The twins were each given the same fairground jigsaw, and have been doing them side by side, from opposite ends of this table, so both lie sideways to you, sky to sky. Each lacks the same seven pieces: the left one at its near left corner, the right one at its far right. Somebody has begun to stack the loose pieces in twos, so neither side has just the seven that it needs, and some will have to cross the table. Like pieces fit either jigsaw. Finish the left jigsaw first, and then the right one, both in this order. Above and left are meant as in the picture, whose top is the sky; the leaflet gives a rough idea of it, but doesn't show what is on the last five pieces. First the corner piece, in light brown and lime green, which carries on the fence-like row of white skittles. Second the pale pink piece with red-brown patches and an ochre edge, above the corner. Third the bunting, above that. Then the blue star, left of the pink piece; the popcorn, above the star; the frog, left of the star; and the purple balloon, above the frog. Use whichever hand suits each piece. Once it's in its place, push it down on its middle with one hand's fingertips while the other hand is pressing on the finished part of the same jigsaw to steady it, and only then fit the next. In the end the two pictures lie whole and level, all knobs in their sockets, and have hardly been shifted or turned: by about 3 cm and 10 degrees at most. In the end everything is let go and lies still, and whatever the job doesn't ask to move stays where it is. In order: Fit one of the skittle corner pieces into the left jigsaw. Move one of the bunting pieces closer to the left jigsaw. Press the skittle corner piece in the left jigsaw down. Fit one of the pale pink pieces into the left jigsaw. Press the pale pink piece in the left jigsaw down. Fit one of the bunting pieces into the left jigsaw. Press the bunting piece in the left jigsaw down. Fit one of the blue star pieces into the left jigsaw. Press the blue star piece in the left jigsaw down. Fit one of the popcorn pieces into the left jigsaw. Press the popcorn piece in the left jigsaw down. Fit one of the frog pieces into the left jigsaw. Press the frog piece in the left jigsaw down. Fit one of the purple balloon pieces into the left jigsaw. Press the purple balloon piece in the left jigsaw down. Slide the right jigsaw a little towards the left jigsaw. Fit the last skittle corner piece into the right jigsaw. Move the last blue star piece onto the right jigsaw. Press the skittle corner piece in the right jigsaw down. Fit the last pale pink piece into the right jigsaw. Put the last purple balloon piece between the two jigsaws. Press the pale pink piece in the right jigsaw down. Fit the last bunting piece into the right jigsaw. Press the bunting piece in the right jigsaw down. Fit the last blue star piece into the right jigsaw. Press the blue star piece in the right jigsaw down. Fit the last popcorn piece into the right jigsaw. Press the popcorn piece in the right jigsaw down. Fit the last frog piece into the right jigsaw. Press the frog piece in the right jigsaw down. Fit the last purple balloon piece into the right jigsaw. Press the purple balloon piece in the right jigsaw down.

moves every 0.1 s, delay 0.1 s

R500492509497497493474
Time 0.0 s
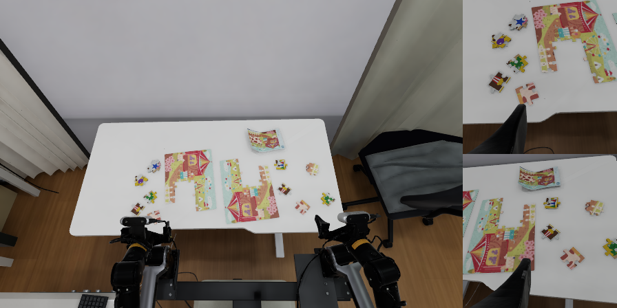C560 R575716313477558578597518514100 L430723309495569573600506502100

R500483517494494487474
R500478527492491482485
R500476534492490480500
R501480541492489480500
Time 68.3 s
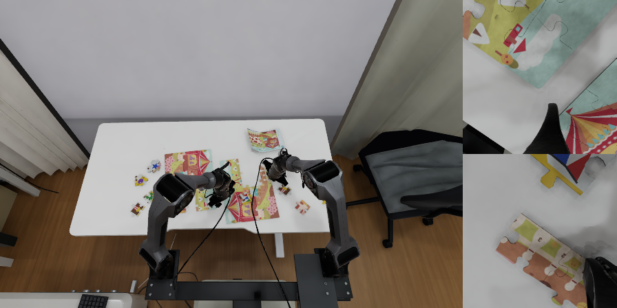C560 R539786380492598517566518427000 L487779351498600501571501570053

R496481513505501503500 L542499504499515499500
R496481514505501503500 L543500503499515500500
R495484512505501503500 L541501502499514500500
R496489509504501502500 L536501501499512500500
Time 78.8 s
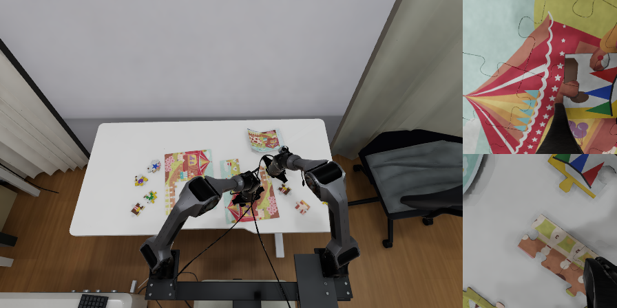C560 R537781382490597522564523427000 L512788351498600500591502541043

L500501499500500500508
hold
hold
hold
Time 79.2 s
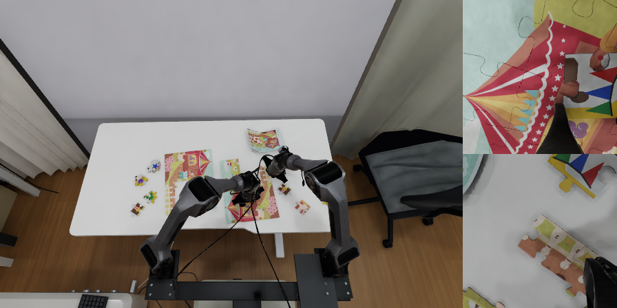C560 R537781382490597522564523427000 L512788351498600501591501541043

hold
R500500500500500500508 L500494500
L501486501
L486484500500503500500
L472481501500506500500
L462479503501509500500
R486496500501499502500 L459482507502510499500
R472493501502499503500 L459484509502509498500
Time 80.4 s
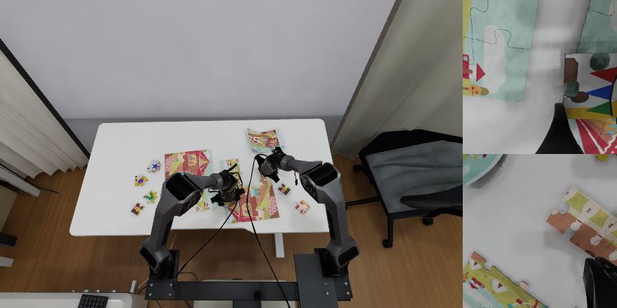C560 R527778383485596525564528428000 L490783349497600499596503528043

R461496501501500504500 L461491507502507499500
R470497498501499503500 L473491507502505499500
R470498498501500503500 L473492507502505499500
R467499499501500504500 L469493506503505499500
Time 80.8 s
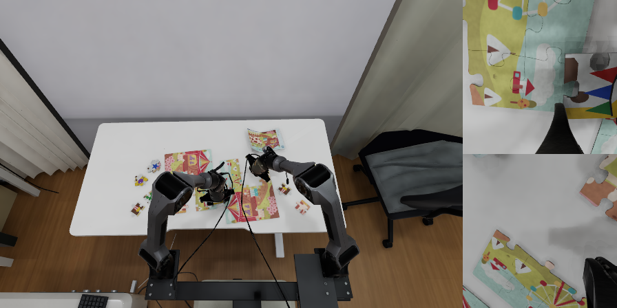C560 R517778384482595527563532429000 L479783348497600498597503524043

R459499501502501505500 L460494505503506499500
R470498499501500503500 L471494506502504499500
R470498499501500503500 L471495506502504499500
R467499500501501504500 L468496505502504499500
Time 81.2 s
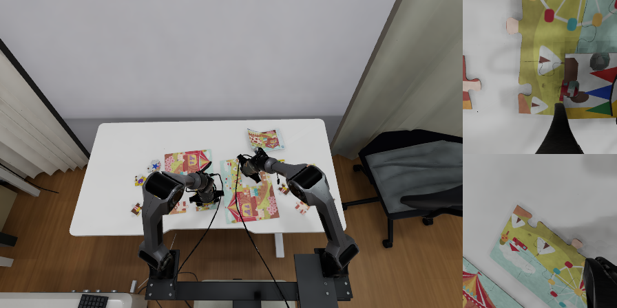C560 R505778384477593529560537429000 L468783348497600498598503520043

R460500501501501505500 L461497502503504499500
R456501499501501505500 L458500498502504499500
R455501499500501505500 L459503495502505499500
R456501499500501505500 L461505493502505499500
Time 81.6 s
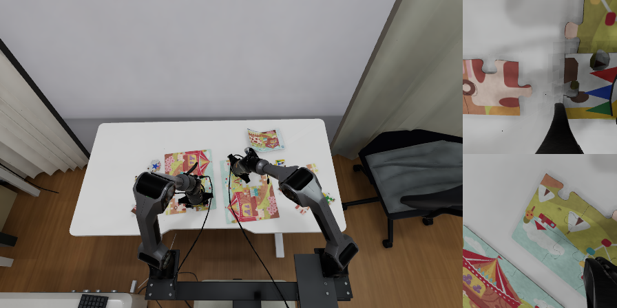C560 R491778385472591531556542428000 L454784345498600498599503516043

R457502499500501505500 L476503495503505499500
R456503499500502506500 L491501498503504500500
R458504499500502506500 L501500500503504500500
R457505499500502506500 L502498503503503500500
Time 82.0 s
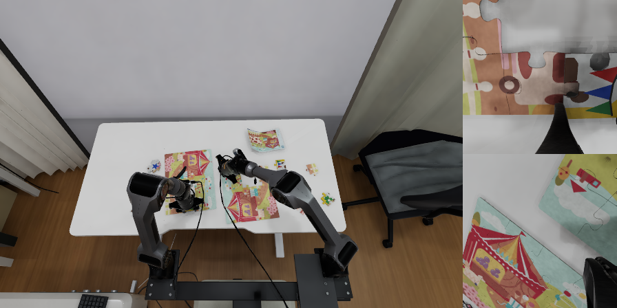C560 R477780386466588532552546428000 L449787341498600499599502512043

R460506499499502505500 L501497504
R464507498499502505500 L501496505
R473505498499502503500 L501496505
R484508497 L500496505
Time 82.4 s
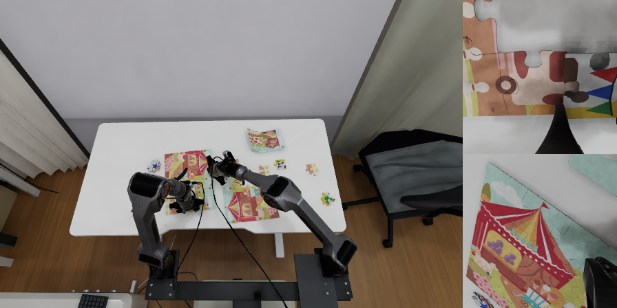C560 R466783386462586533548549427000 L449787341498600500599502511043

R493510498 L500496505
R498509498 L500496505
R499506499 L500497505
R498502500 L500498504
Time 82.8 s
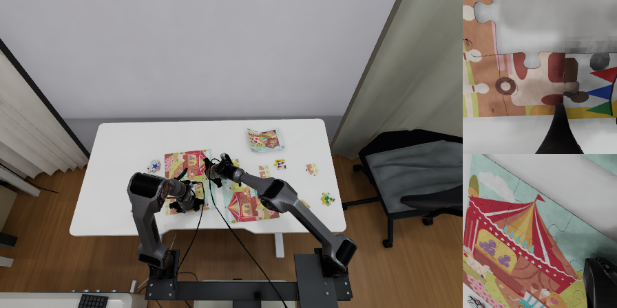C560 R464787385462587532546548425000 L449787341498600500599502511043

R498501500 L500499504
R498503500 L500499503
R498504500
R500506498
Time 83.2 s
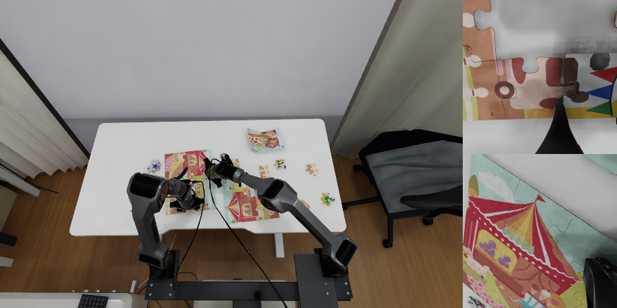C560 R464787386462586533546548426000 L449786342498600501599501511043

R502509497499500499500
R504511495498500498500
R506513493497499496500
R508515492497499496500
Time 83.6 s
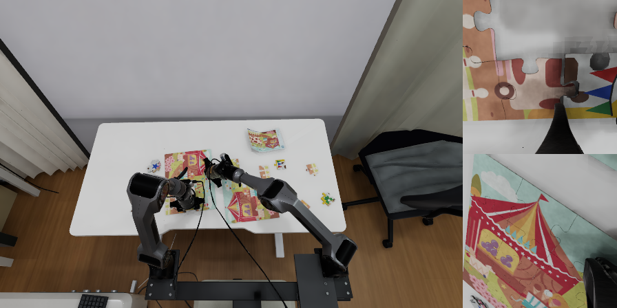C560 R463787386461586533546549426000 L449786342498600501599502511043

R507514493497499496500
R507515493497499496500
R507514493497499496500
R507514493497499496500
R507514493497499496500
R507514493497499496500
R507514493497500496500
R506513494497500497500
R506512494497500497500
R505511494497500497500
R505511495497500497500
R505510495498500497500
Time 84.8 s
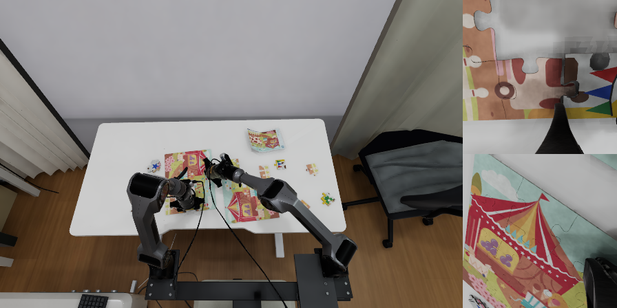C560 R463787386461586533547549427000 L449786342498600501599502511043

R505510495498500497500
R505510495498500498500
R505509495498501498500
R505509495498501498500
R504508496
R504507496
R504507496
R504508496
R504508496
R503508496
R504507496
R504508496
R504509495498500498500
R504508496
R504508496 L501502498
R504509495 L501504496
R504509495 L501506494
R505509495498500498500 L501507493
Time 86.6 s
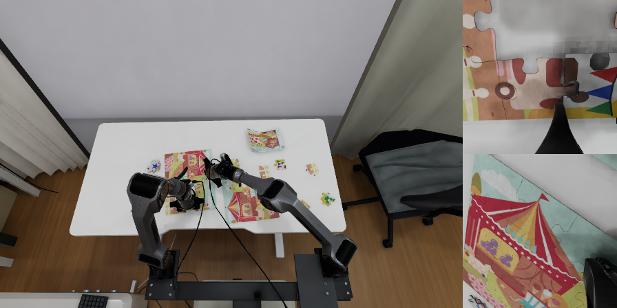C560 R463787386461586533547549427000 L449786342498600502599502511044

R505509495498500498500 L501506494
R504509496498500498500 L501505494
R504508496 L500504495
R504508496 L501504495
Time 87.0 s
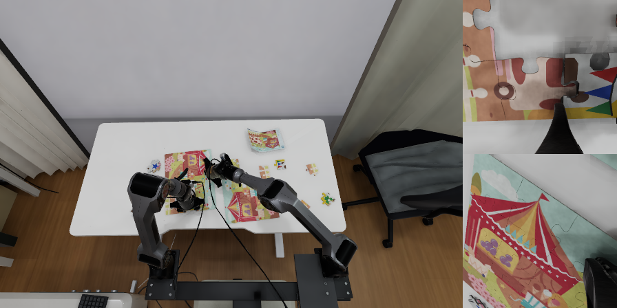C560 R463787386461586533547549427000 L449787342498600502599502511044

R505509495498500498500 L501504494
R505509496498500498500 L500503495
R505509496 L500502497
R504508496
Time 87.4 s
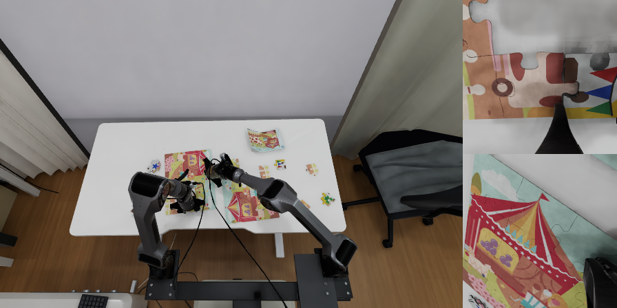C560 R463787386461586533547549427000 L449788341498600501599502511044

R504508496
R504508496
R505509496498501498500
R505509496498501498500
R505509495498501498500
R505509495498501498500
R504509495498501498500
R504508496
R504508496
R504509496
R504508496
R505509495498500498500
R505509495498500498500 L499496503
R504509495498501498500 L499493507
R504508496 L499493506
R504508496 L499494507
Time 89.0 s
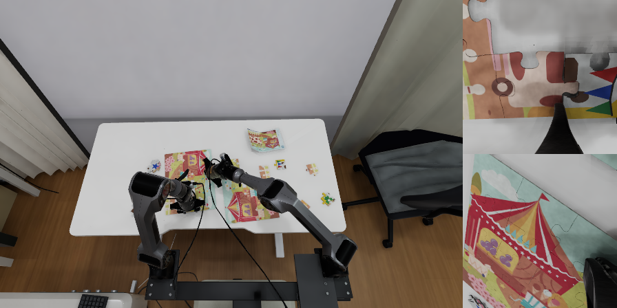C560 R463787386461586533547549427000 L449788341498600501600502510044

R504508496 L501497504
R504508496 L502499502
R505509495498500498500 L502501500
R505509495498500498500 L501502500
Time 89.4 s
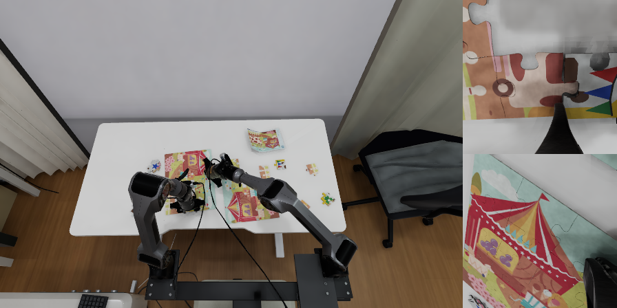C560 R463787386461586533547549427000 L449787341498600500600502509044

R505509495498501498500
R503507496
R504507496
R504508496
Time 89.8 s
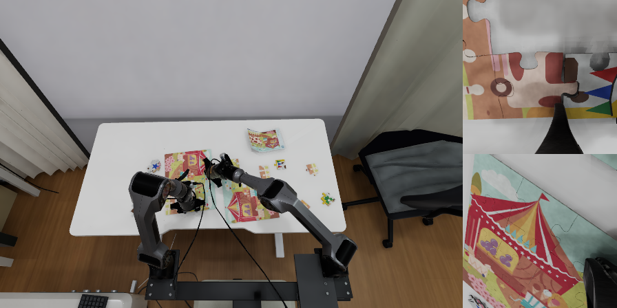C560 R463787386461586533547549427000 L450788341498600501599502511044

R504509495
R504508496
R504508496
R504508496
R504509495498500498500
R505509495498500498500
R505509495498501498500
R504509496498501498500
R504508496
R504508496
R505509495498500498500
R505509495498500498500
R505509495498501498500
R504508496
R504508496
R503508496
R503507496
R504508496
R505509495498500498500
R505509495498500498490 L500500500500500500514
R504508496 L500500500500500500507
R504508496
R504508496
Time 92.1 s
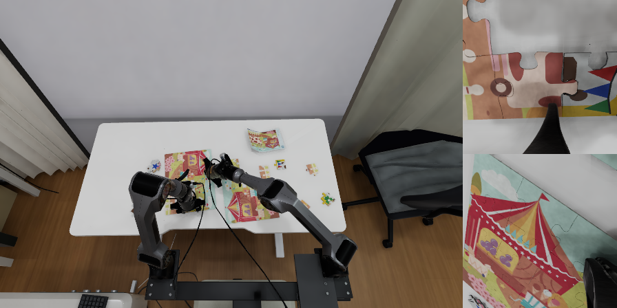C560 R463787386461586533547549427000 L450788341498600501599502511051

R504509496
R504508496
R504508496
R504509495498501498500 L500493500
R504508496 L500487500
R505509495498501498500 L501487511
R505509495498500498500 L502490522
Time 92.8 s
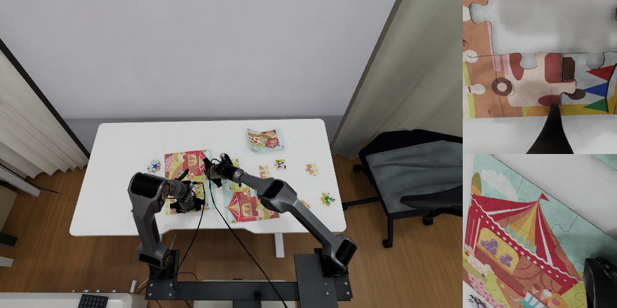C560 R463787386461586533547549427000 L450786341498600501599502510051

R505509495498500498500 L502494522500500499460
R504508496 L502497515500499499460
R504508496 L500501506499499499464
R504508496 L500503503499499500483
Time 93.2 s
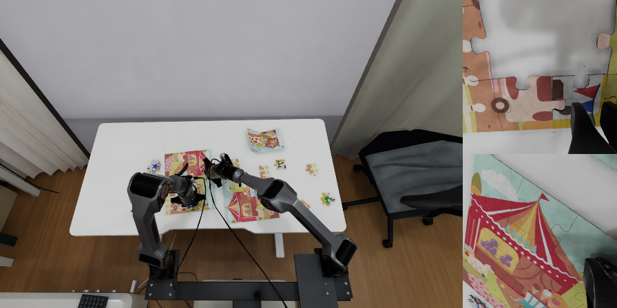C560 R463787386461586533547549427000 L450785346498600502600502509001

R504507496 L500506504
R504507496 L500509505
R504508496 L500508505
R503507496 L500506505
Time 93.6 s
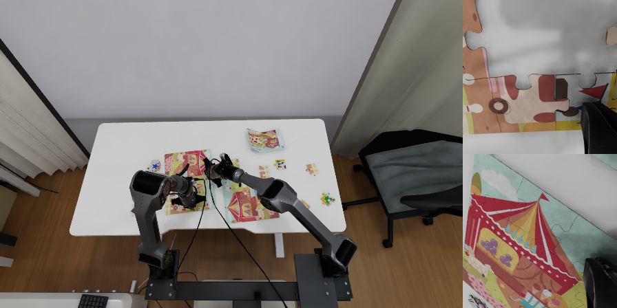C560 R463787386461586533547549427000 L450787345498600499600502509000

R504508496 L499504502501499499500
R504508496 L498505498500499500500
R508517492496501496500 L497508495499499500500
R511522490495501494500 L497510494498499500500
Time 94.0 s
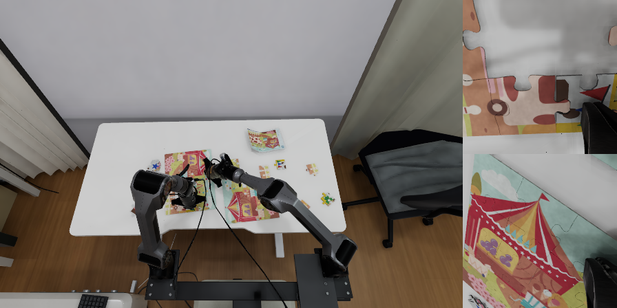C560 R463787386461586533547549427000 L450788345498600499600502509000

R514527488494501493500 L497511493497499501500
R514528488494501493500 L497510494
R514527488494501493500 L497510494
R514527488494501493500 L497510494
R514527488494501493500 L497510494
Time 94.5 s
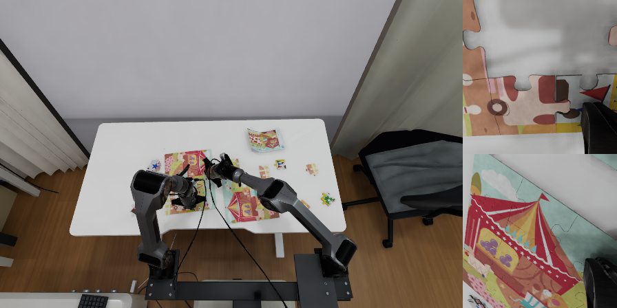C560 R463787386462586533547549427000 L450788345498600499600502509000

R514527488494501494500 L497510494
R512522490495501495500 L497510494
R509518492496501496500 L497510494
R508516493497501496500 L497510494
R507514494497501497500 L497510494
R506511494497501498500 L497510494
R505509495498500498500 L497510494
R503507496 L497510494
R504507496 L497510494
R504508496 L497510493
R505509495 L497510493
R505509495 L497510494
R505509495 L497510494
R505509495 L497510494
R505509495 L497510494
R505509495 L497510494
R505509495 L497510494
R505509495 L497510493
R505509495 L497510494
R505509495 L497510494
R505509495 L497510494
R505509495 L497510493
R501500498500501500500 L497510493
R498491501501501502500 L497510494
R498484500 L497510494
R499478500 L497510494
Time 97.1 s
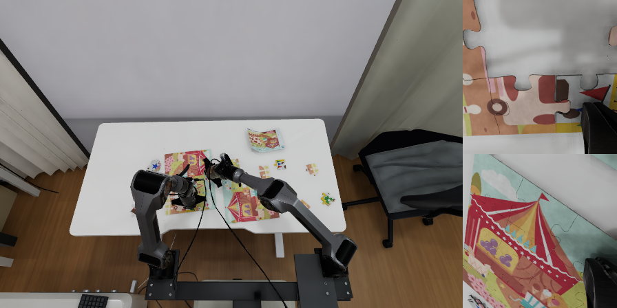C560 R463787386462586533547549427000 L450788345498600499600502510000

R498481500 L497510494
R495484502 L497510494
R493490504502500503500 L497510493
R493494504502500503500 L497510493
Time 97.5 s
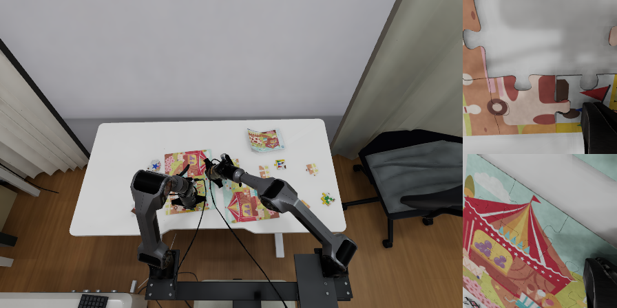C560 R465787385463587532548547426000 L450788345498600499600502510000

R493495504502500503500 L497510494
R493496504502500503500 L497510494
R493497504502500503500 L497510494
R493498504502500503500 L497510493
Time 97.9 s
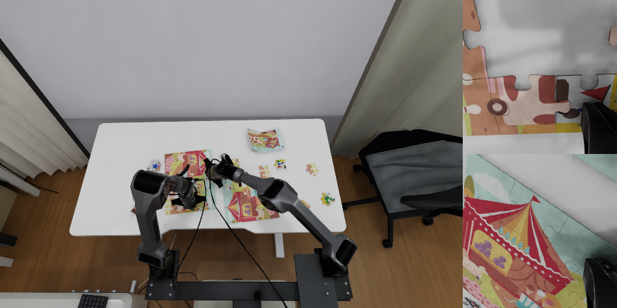C560 R465787385463588532548547426000 L450788345498600499600502510000

R493500504502500503500 L497508496498499500500
R493501503502500503500 L498507498499500500500
R496503501 L498505499
R498505499500500501500 L499504500500499500500
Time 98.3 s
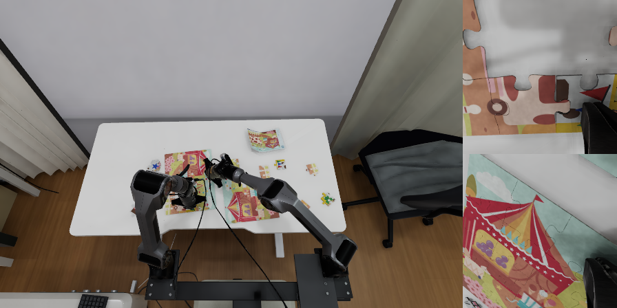C560 R464787385463587532547547426000 L450788345498600499600502510000

R503515495498500498500 L498507497499499500500
R507522492497500496500 L497509494498500500500
R509527491496500495500 L496510493
R511530489495500495500 L497511493497500500500
R511530490495500495500 L497510495
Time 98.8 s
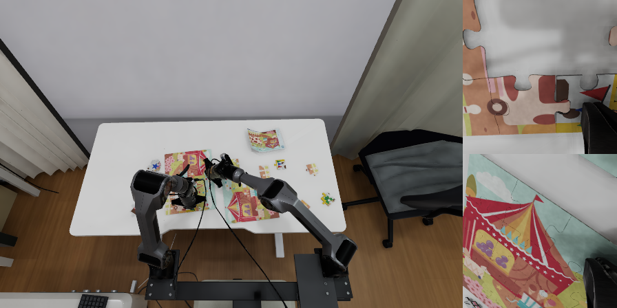C560 R464787385463587532547547426000 L450788345498600499600502510000

R510529490495500495500 L497510495
R510528490496500495500 L497510494
R511529490496500495500 L497510494
R508525492497500496500 L497510494
